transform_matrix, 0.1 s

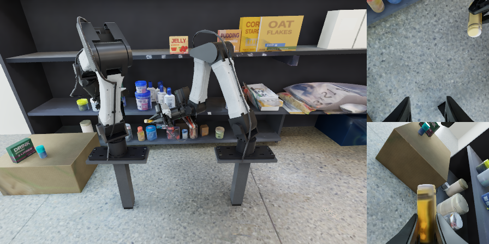R 231 138 34, -4 95 -31, 70 25 67, 16. L 178 266 84, 32 -36 -88, -49 -86 17, 32. Camera -556 -1 439, 89 -1 -46, -1 -100 0
right matrix: -0.713 0.700 -0.042 0.231 0.189 0.249 0.950 0.138 0.675 0.669 -0.310 0.034; gripper: 0.016
left matrix: 0.813 -0.485 0.321 0.178 -0.371 -0.857 -0.356 0.266 0.448 0.171 -0.878 0.084; gripper: 0.032

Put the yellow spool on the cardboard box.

right matrix: -0.779 0.621 -0.090 0.224 0.114 0.281 0.953 0.169 0.617 0.732 -0.290 0.029; gripper: 0.009
left matrix: 0.823 -0.496 0.277 0.177 -0.368 -0.837 -0.406 0.250 0.433 0.232 -0.871 0.089
